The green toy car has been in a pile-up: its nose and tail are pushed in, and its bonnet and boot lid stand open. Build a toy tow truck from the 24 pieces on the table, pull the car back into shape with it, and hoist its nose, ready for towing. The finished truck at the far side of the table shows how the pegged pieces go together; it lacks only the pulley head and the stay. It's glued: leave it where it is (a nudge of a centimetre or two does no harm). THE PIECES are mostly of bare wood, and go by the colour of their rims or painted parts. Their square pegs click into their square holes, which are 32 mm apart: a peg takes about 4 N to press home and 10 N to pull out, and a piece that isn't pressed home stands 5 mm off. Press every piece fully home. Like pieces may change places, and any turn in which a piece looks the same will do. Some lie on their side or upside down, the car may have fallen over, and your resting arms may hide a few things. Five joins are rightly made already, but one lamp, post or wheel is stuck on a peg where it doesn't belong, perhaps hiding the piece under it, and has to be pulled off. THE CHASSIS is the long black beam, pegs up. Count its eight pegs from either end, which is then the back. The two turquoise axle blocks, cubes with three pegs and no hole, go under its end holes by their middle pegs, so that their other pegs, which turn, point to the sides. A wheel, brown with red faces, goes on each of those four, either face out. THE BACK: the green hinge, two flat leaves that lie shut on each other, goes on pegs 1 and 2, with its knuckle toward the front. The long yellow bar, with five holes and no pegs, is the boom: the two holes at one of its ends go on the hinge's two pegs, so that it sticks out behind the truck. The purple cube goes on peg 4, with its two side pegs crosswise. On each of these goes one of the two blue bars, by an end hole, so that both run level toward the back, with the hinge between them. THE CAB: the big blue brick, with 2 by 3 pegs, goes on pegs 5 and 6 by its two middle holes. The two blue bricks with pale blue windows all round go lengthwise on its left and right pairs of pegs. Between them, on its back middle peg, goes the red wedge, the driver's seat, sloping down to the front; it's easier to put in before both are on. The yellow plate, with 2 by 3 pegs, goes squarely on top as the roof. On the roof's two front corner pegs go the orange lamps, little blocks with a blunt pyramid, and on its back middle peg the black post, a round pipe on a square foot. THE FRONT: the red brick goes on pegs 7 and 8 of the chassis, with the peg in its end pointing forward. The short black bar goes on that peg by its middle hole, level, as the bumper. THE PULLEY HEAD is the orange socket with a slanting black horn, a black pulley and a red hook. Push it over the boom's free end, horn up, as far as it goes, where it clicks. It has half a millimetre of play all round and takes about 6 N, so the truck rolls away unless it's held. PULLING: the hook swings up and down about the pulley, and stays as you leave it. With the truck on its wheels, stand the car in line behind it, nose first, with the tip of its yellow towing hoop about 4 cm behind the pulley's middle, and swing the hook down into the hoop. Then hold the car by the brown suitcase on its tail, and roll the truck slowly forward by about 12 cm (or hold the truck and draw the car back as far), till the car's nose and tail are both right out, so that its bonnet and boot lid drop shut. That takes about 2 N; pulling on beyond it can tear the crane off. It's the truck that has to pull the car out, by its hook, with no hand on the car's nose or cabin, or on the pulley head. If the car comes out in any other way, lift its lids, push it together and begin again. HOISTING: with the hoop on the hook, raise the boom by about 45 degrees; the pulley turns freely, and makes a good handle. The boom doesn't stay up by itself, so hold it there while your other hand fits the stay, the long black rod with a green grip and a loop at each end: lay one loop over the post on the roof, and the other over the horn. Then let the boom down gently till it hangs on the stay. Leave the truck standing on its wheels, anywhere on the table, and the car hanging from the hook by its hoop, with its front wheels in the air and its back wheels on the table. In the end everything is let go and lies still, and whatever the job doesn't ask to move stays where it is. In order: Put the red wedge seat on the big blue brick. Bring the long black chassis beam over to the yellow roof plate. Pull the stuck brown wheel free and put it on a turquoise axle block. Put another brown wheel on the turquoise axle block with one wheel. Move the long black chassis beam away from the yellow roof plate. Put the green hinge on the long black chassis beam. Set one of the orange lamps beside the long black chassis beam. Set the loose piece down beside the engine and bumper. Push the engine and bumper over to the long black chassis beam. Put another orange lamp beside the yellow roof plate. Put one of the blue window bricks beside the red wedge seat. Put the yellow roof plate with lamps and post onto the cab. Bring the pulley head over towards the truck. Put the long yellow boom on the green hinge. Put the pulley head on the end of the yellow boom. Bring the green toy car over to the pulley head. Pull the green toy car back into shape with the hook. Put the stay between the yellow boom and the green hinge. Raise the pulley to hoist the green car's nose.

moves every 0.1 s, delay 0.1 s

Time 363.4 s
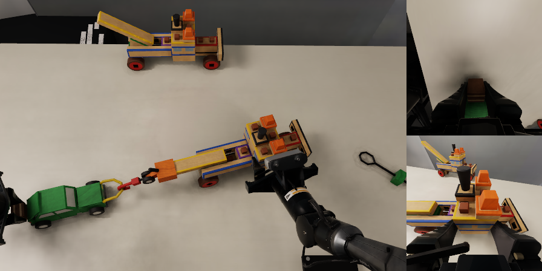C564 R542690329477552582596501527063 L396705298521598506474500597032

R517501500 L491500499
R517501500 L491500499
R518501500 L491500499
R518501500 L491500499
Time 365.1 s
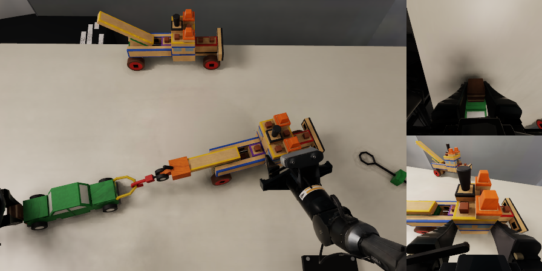C564 R550690330477551583596501526063 L394705298522597506474500597032

L497500500
L497500500
R501500500500501500490 L498500501
R500500500 L498500501
R498500500
R497500499 L499500501
hold
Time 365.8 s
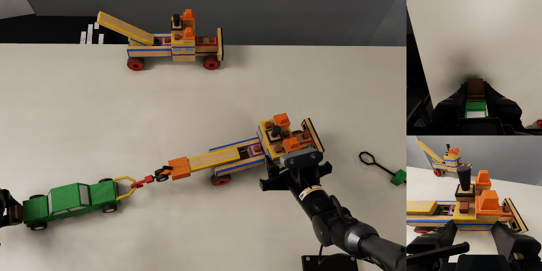C564 R549690330477551583596501526063 L394705298521598506474500597032

hold
R500500500500501499515 L501500501501500500515
R501500501500501499515 L501500501500500500515
R500500501500500499510 L503500500500500499509
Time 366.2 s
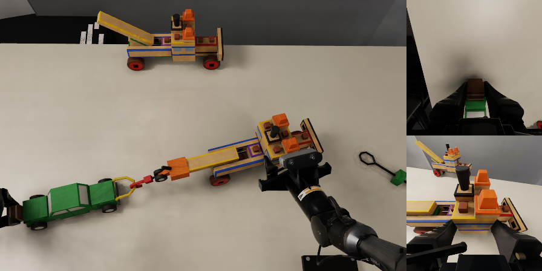C564 R550690330478552583597502524071 L392706298518598507475498597040

R496499501 L510499498499500496500
R496499501 L511500498499500496500
R496499501 L511500497499500496500
R497499501 L509500497499500496500
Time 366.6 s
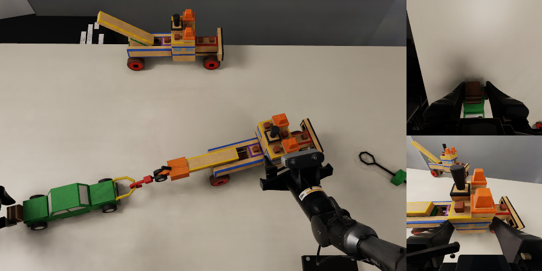C564 R550691330479552583597502523076 L391705298516598508475497597045

R497499501 L508501498499500497500
R497499501 L502487499
R498499501 L498473500
R502492492 L506462514504500500500
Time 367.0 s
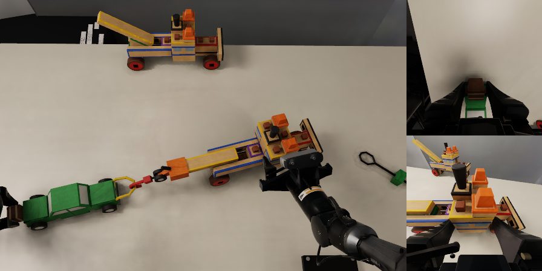C564 R550691330479552583597501524076 L393704298520598507475499597045

R506486482 L515459528508499501500
R509481474500502499500 L538469540509500497500
R513482469498503498500 L557479546510500493500
R534488479496511500500 L570486543509500489492
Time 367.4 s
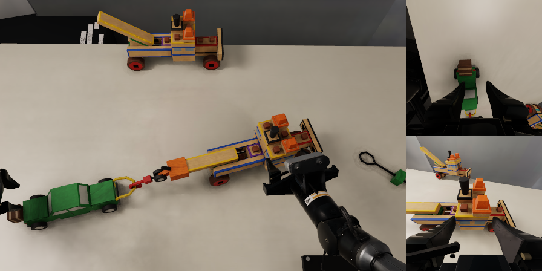C564 R551684325479550584597500525076 L400692306521597513476492597045

R553493489494518502500 L575488539508500487492
R571504499493525502460 L579490531506500486495
R579511504493528502460 L581491526505499486500
R582515503493529502471 L583491517503499485500
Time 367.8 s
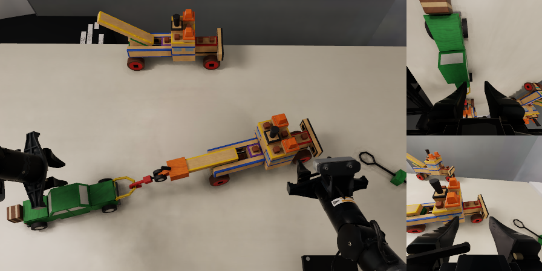C564 R569681323496554584600501504053 L427688318536591519477489597037

R582517501492529502490 L583490511501499484500
R580523494490528503500 L580490503499499484500
R579526489489528504500 L577490498498498485500
R574527483490527506500 L566495495497498488500
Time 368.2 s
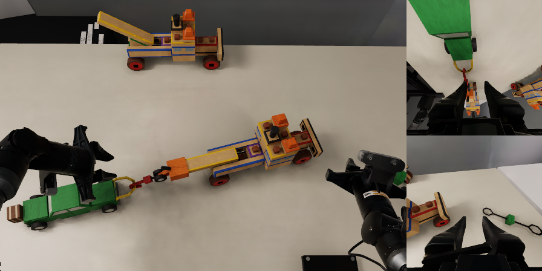C564 R596687323523562575596501471034 L455686320552584517478494597037

R568527479491526506500 L556498494497498490500
R556527480493521506500 L538509499499498494500
R547527483494517505500 L525519504500497497500
R532526495498511504500 L512517506
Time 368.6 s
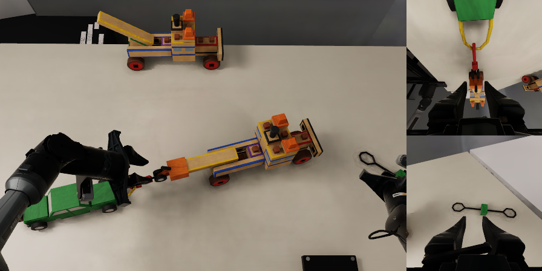C564 R618696317537571559584501446034 L473685317561578514478499597037

R521524505500506501500 L504511506
R511514507502503500500 L500505506
R507505505502502500500 L500504504
R504500502 L500504504
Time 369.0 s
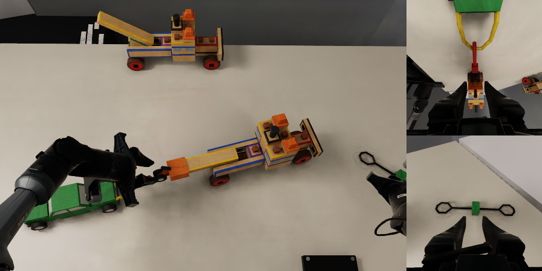C564 R624704317539574555581501441034 L475688318561578516475499597037

R503500501 L500504504
R502500501 L499503503
R503500501 L499502502
R502500500
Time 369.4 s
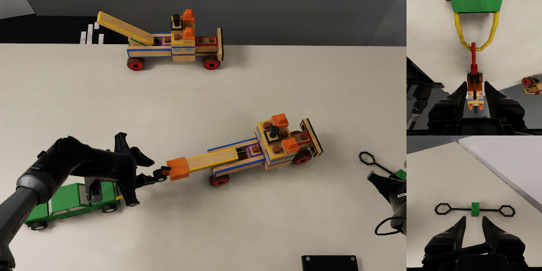C564 R624704317540573555581501441034 L475689318561578516475499597037

hold
hold
hold
hold
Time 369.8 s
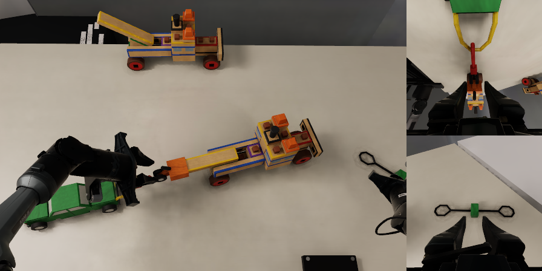C564 R625704317540573556580502440034 L475689318561578516475499597037

R504506505 L505507500
R509512510499501500500 L510515500499499499500
R511513513 L512518501
R511512514 L513517502
R508509510 L510511503
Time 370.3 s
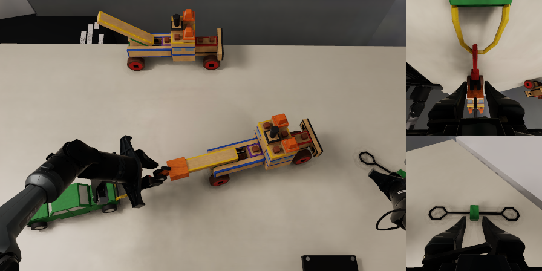C564 R627708320540574554579502439034 L478694319561578516474500597037

R505506507 L507507502
R503502504 L504503501
R502500503 L502501500
R501499502500500499474 L501501500500501500472
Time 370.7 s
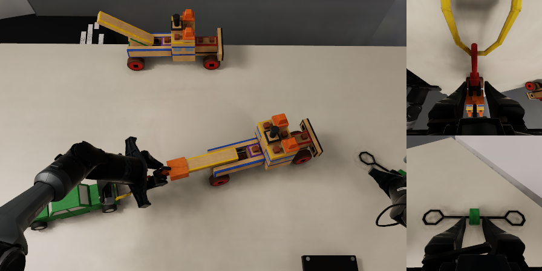C564 R629710322540574554579502439034 L480696319561578517474500596037

R501499501500500499474 L501500499500501500472
R501499501500500499487 L501500500500500500486
R500499501500500499489 L501500500500500500488
R500498501500500499489 L501500500500500500488
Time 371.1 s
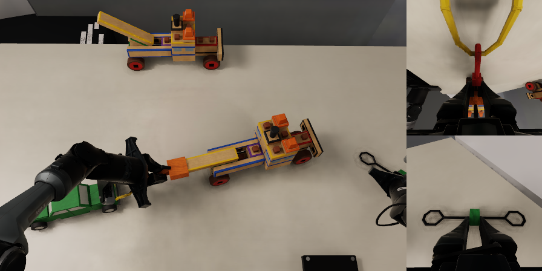C564 R629710322540574554579501439020 L480697319561578517474500597022

R500499501500500500489 L500500500500500500488
L500500500
hold
hold
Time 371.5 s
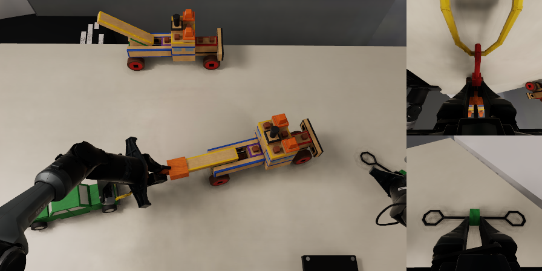C564 R629710322541573554579501439020 L480697319561578517474500597022

hold
R498486501 L500497500500501500490
R496472501 L500495501499503499490
R481460497501496502490 L500491501499502498490
R467454492502493503490 L500487500500502497490
R455456488502491504490 L501482499501502497490
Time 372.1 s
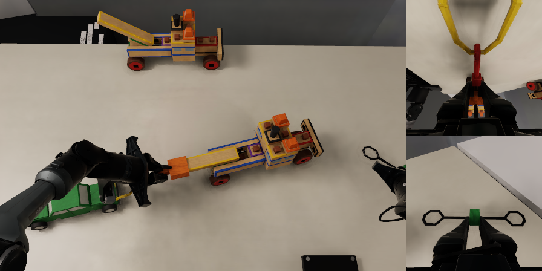C564 R627700323540573556580503440020 L480696320561577516475500597022

R448462485501490503490 L501476500501502496490
R445467492500488504490 L503471500502502495490
R444468502500487504490 L504468500502501494490
R443468510501486504490 L506465500502501493490
